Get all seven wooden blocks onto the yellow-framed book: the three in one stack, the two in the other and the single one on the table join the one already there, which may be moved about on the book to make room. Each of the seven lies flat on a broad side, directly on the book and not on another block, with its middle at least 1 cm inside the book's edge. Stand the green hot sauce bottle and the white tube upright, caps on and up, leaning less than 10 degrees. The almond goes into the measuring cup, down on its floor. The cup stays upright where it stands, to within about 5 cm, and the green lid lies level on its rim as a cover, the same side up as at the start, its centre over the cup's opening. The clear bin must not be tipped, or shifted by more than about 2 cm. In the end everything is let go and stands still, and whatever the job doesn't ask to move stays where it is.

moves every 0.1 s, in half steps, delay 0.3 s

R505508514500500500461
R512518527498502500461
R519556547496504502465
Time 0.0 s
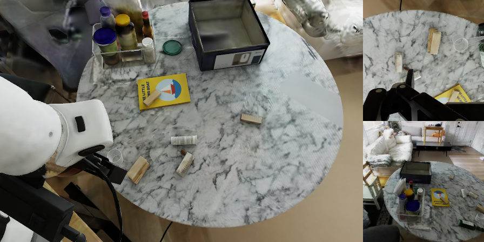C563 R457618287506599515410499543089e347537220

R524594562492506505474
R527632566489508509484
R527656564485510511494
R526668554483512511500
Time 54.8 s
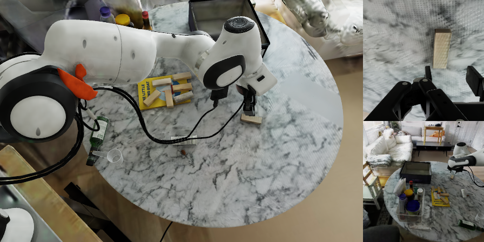C563 R560675354533594493521500598050e434586309

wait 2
R504528498
R508556497502498500500
R514578497
R522588500
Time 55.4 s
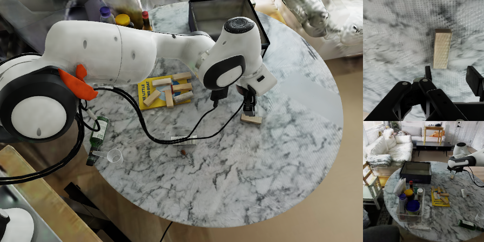C563 R560675354533594493521500598050e434587309

R526578504504496496500
R531564508506496496500
R525538512506496496500
R519518515506498496500
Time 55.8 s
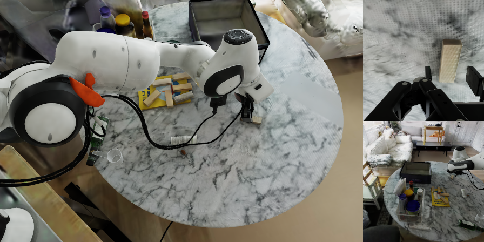C563 R560685352532594491521502598050e435592308

R515504515506498496500
R509498515506498498500
R507498512506498498460
R507500508506500500460
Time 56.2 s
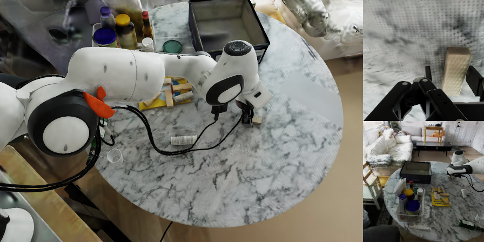C563 R563692351533594491520503598050e438599307

R504502506506500500460
R504502504504500500464
R502502502502498498473
R500502502500498500475
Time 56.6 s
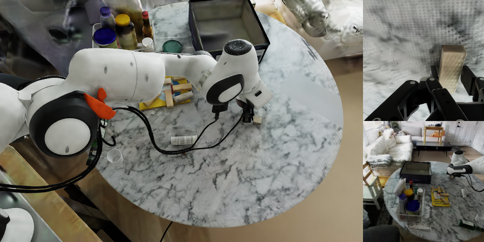C563 R563691353533594492520501598032e438600307

R498504502500498500475
R498504500500498500475
hold
R498504500
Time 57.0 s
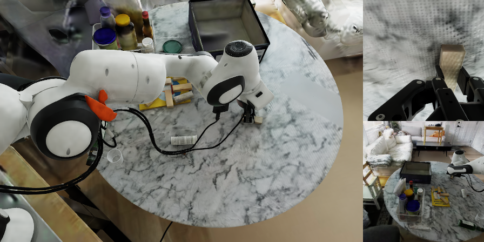C563 R564691353534594494520499598024e439600306

R496504498
R496504498
R496504498
R496504498
R496504498
R496504498
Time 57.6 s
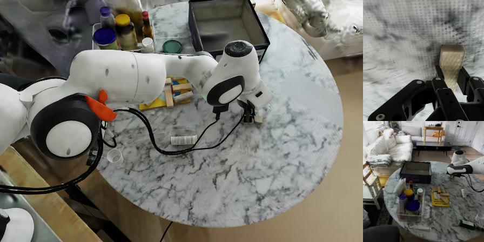C563 R564691354534594494519499598024e439600306

R494482498498496502490
R494460498498492504490
R464444507498484506490
R435428515499476508490
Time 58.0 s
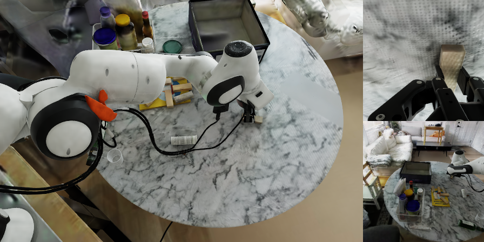C563 R564691354534594494519499598024e438600306

R388422528497464510490
R346422535497452514490
R314432537495440516490
R296442530495432516490
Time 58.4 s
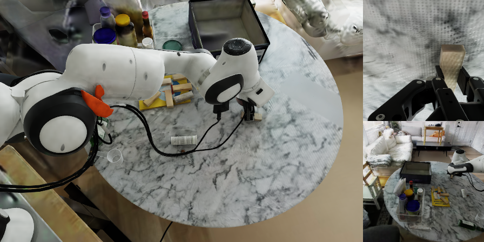C563 R562688356534594497509500600024e436594307

R291450521495424514490
R295454514497418512490
R298456512499414508490
R306456514500412506490
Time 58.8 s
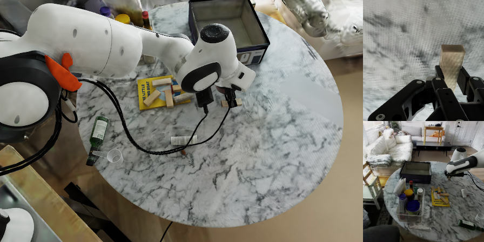C563 R541682366529596506479500598024e427574310

R312460513502414502490
R321462515504414498490
R327468514506420494490
R331472516507424491490
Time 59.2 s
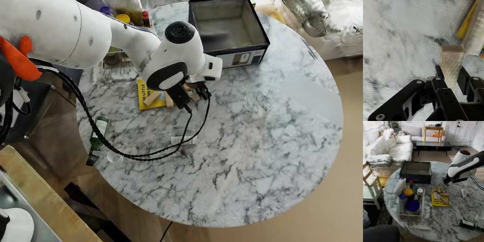C563 R512681373519597517440498580025e419557305

R339480515507434491490
R345486517507440491490
R371494513507454491490
R394500509506466494490
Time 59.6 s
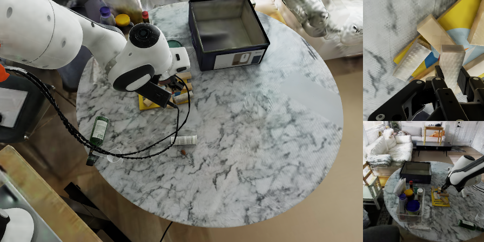C563 R484680380511596527412497548025e415548298

R438508500504480494490
R474514494502490496490
R501506492
R516498495
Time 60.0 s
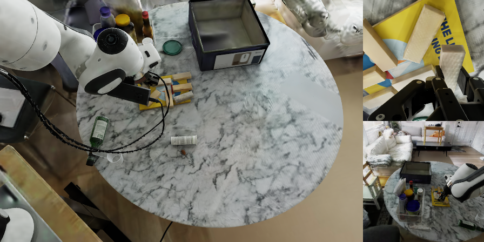C563 R464682384506594533403498526025e412545296

R520492501
R520488503
R518488505
R518488505
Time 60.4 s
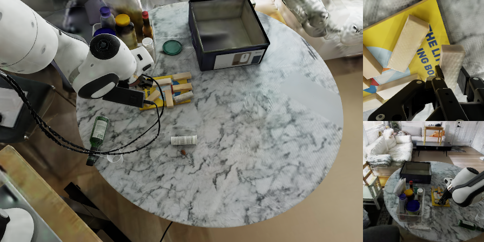C563 R458686383506594533402499521025e412545297

R516488505
R512490505
R506492504
R500496502
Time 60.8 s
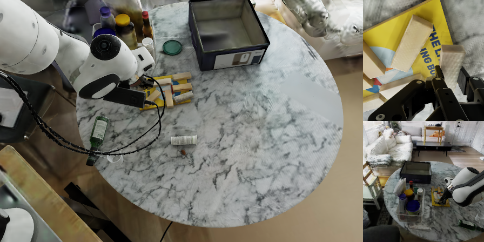C563 R459685383507594533402499521025e413545296

hold
hold
hold
hold
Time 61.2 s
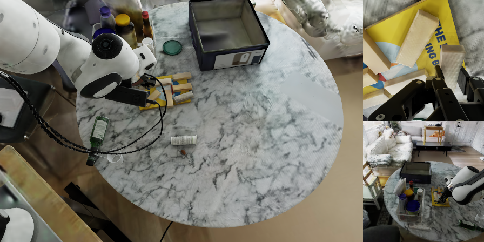C563 R461684384507594534402500522025e413545296

hold
R496510496
R494520496
R496528496
R496536496
R498532498
R500524500
R504514504
R506510506
R507508508504500496514
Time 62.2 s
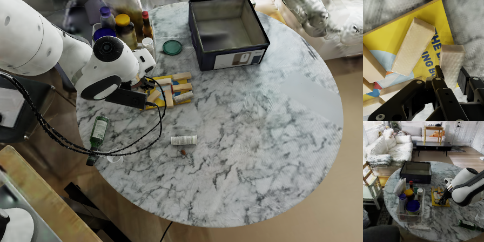C563 R459687383505594533402498521025e414546297

R509508507504500496509
R506482506502500498509
R504456504
R512432493500504504500
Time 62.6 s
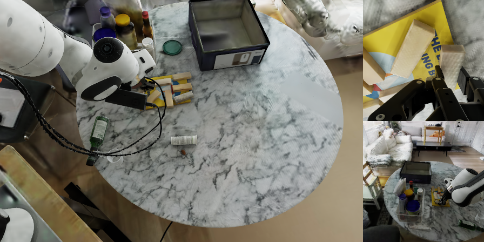C563 R459688383506594533402499521028e414547297

R517416479497508508500
R540414445492522525520
R562420417487536537520
R579436400479552548517
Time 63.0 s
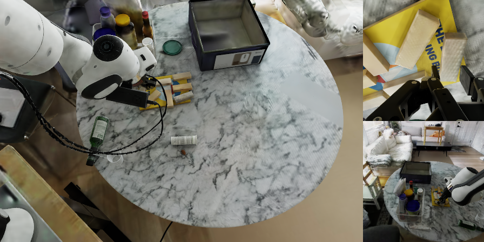C563 R462684384507594534402499522033e414546296

R589450394476562554508
R583466400470568556500
R578476408466570559500
R576486416462570557500
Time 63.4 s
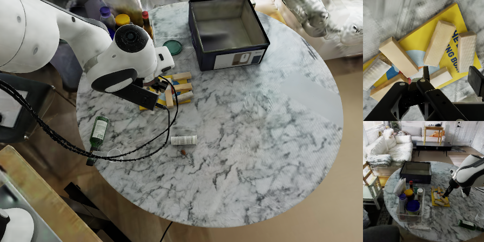C563 R472675373496596528409485538054e413541289

R581496422456570555500
R589508420450570552500
R594514415443568550500
R602520409439564546500
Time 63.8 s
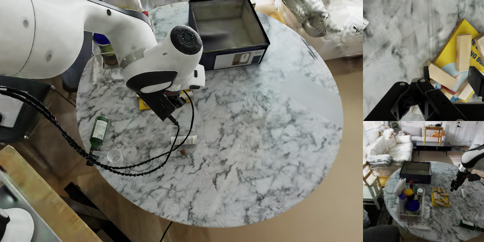C563 R484669358476595519434469568054e418543286

R608522404437562543500
R602526409442552534500
R596530415448542528500
R576528435457530519500
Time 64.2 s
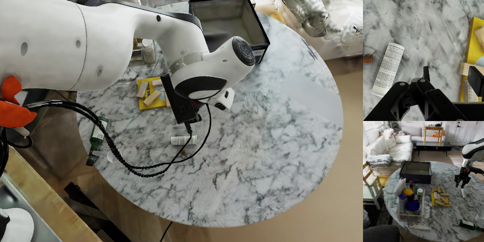C563 R494669347458590511464473589054e428552288

R559526450465522513500
R536516469472514506500
R521506480478508502500
R511498485480504499500
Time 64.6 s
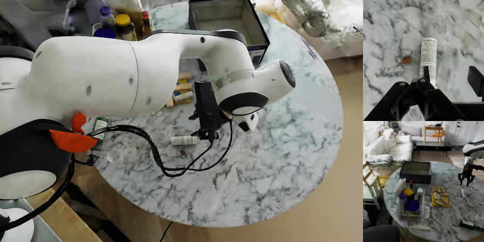C563 R507672335445583504488487598054e441571288

R505492486482504499500
R503492484482504499500
R501494484482504499500
R499498486486504499500
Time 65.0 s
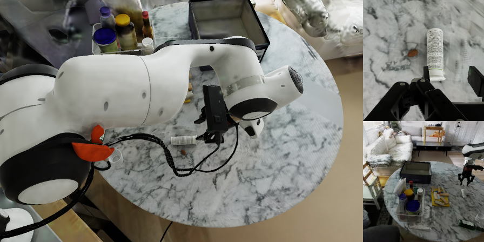C563 R511675333443582503492491599054e445580288

R499500492490502501500
R500502494
hold
hold
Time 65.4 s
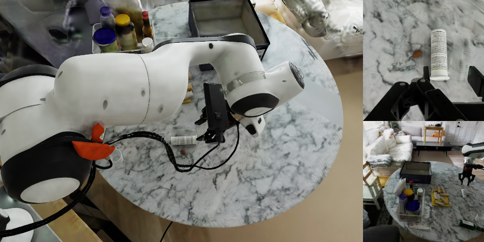C563 R511674331443582498493497600054e445581289

hold
hold
hold
hold
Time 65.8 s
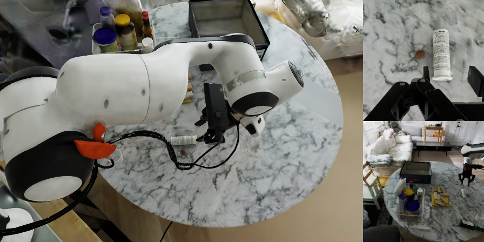C563 R511675330443582497494500600054e445582289

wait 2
R492520501
R486542501
R478564500502502500500
R474578502
R470574504
R466562506
R468548506
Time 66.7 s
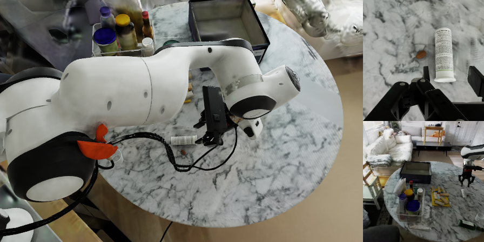C563 R510679330442581496494500600054e445583290

R468538506506500498500
R476522506506500498500
R482510507508500497500
R486498507508500497500
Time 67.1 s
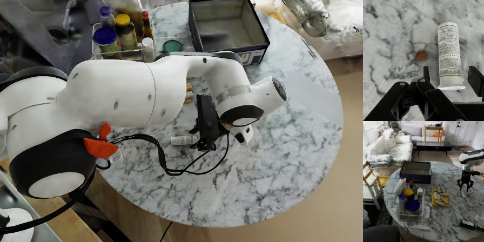C563 R507689329442581496495502600054e445584291

R490494507508500497500
R490492507508500497500
R490492507508500497500
R486494503506500500460
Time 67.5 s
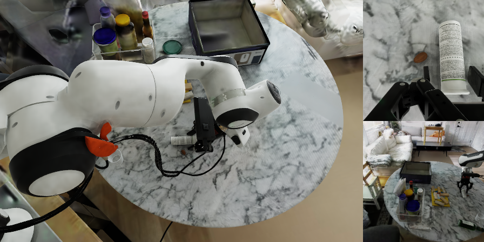C563 R505692329442581495495502600054e445583291

R482500499502500502460
R482508495500500504460
R488512495498500504460
R494512496500500502469
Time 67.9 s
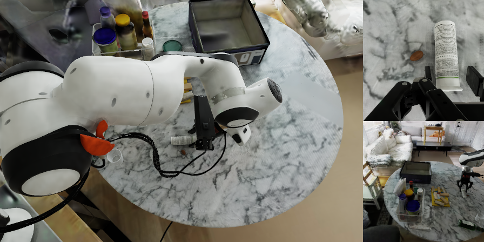C563 R506690331444583498495499600045e444581291

R498512498500500502472
R498490498500500500472
R500470498498500500472
R500458498
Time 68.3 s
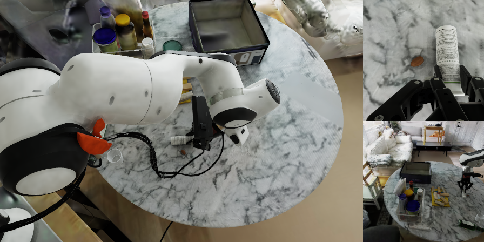C563 R504690330443582498495499600028e443579291

R502448500
R500452498
R498462496
R498472496
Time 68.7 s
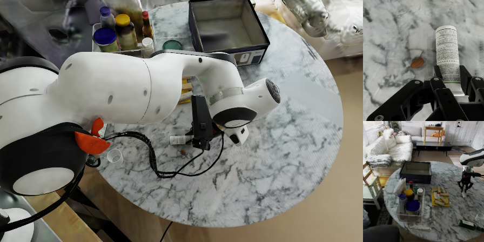C563 R504689330443582498495498600028e443578291

R498480494
R498482496
R500484496
R504486498
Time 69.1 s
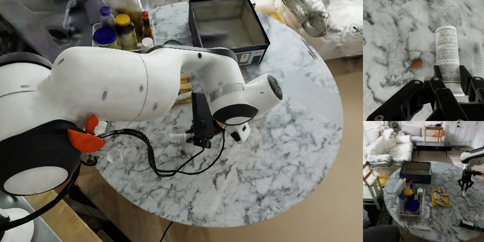C563 R504685331444583499495498600028e442576290

R506492498
R506496498
R506500500
R504502500
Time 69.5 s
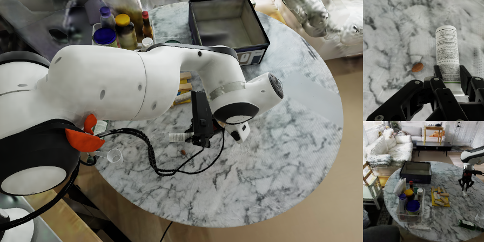C563 R503683330443582499495498600028e442575290

R504504500
R502504500
R502506500
R502506500
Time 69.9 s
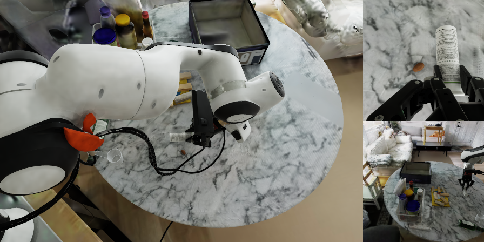C563 R504682330443582498495499600028e442575290

R502506500
R502506500
R502504500
R502504502
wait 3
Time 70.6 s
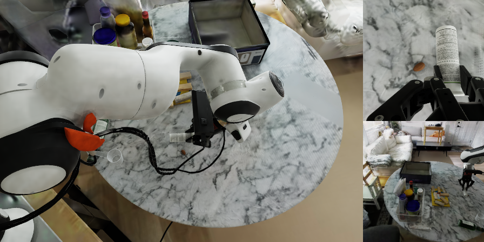C563 R504683330443582498495500600028e442575290

hold
hold
R504488504491504493490
R509476509483510483490
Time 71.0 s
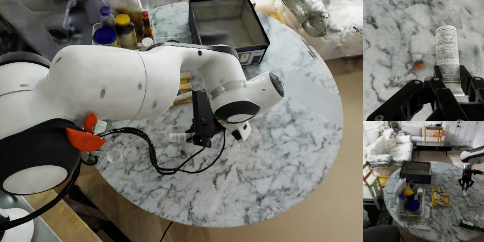C563 R504683330443582498495500600028e442575291

R517466519466518466490
R524456528452526449490
R522454533447532438490
R516458531447534432490
R514466525449538429490
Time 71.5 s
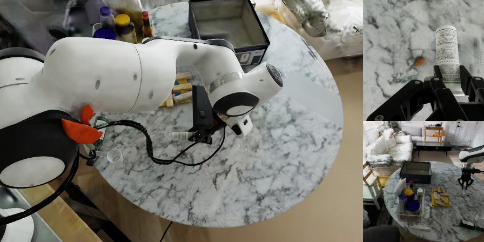C563 R506682331447585493500508600028e441575292

R513474517453538427490
R517482513459540425490
R521486513462538422490
R523490514466536420490
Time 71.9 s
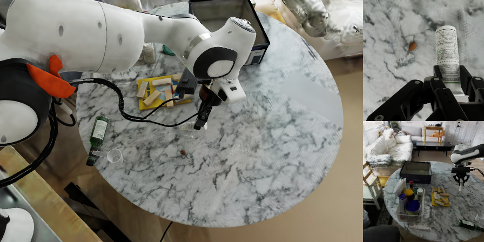C563 R512675339479593470526535590028e429568304

R527494518470534418490
R534504524474532414490
R538510527476530411490
R542518529478524419490
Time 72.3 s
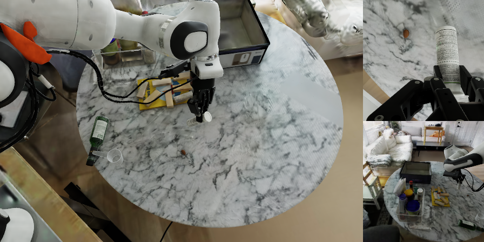C563 R515672343508587451558536573028e418568314

R546524533483518427490
R544532525488510447490
R537536513491506465490
R526536502495504482490
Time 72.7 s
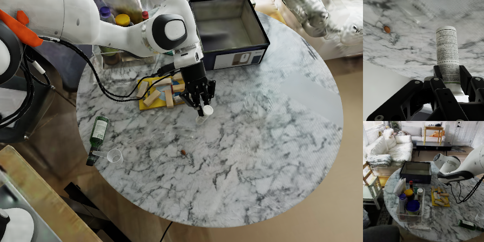C563 R518671348533570437580514558028e409576323

R520532497497502492490
R514524495
R510520493
R508514493
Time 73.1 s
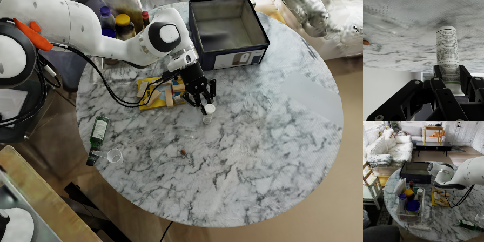C563 R522677351544559433583500555028e407587328

R505512492
R503512492
R503512492
R503512492
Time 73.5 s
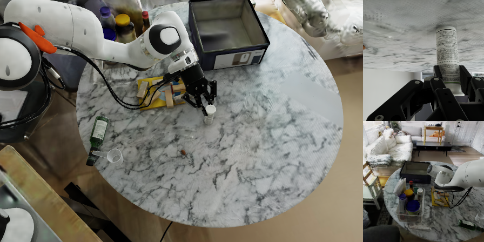C563 R523678351546558432583499555028e408590329

R503512492
R503512492
R500512494
R498512498
R496512500
R494512500
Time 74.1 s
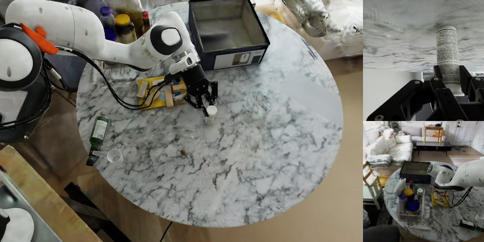C563 R524678350545558432584498555028e409590328

R494512500
R494512500
R494512500500498504529
R494512500500498504529
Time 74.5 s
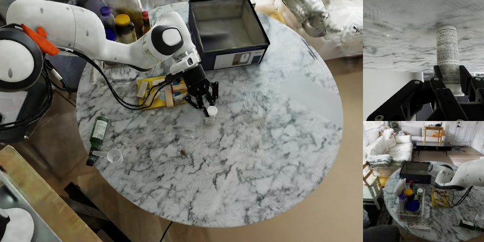C563 R524678350545558432584499554028e409590328

R494512500500498504529
R498504500500498504520
R493480517500498502511
R484460533
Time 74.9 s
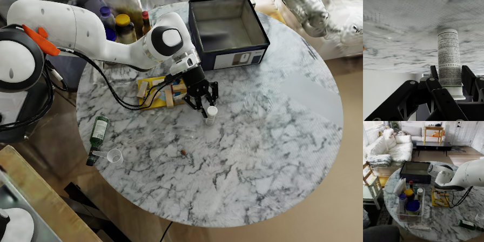C563 R523680350544559432584500554041e409590328

R471440548
R460426555
R454410527511502507477
R456402495519502515477
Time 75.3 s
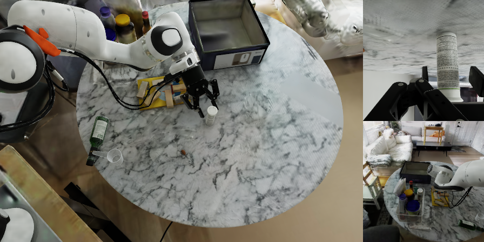C563 R523679352545559433583500555057e409590328

R450416439538504527481
R453442431536504526491
R435462398549502535500
R418498384559500544500
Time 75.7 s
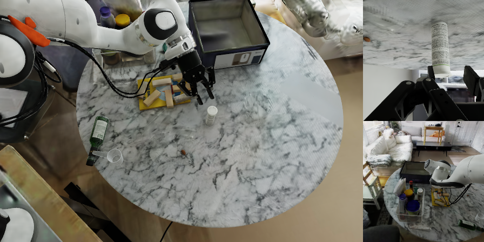C563 R520669358544563436583499556039e407584327

R403526369572500551500
R396548365578500555500
R395556369582498552500
R400558391571498543500
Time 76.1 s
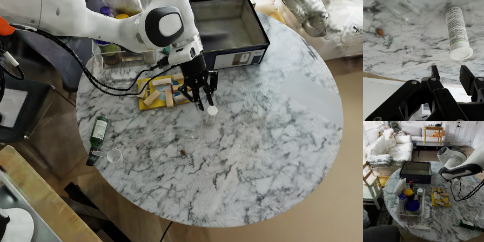C563 R518664346533581451583499555034e406563318

R409554408559498534500
R426544439540498521500
R441538462527500514500
R455522485517500507500
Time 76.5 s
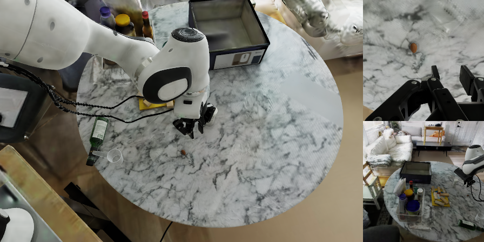C563 R509674327509598485584501555034e411546299

R466508496510500503500
R474498498506502502500
R480494495
R481492493
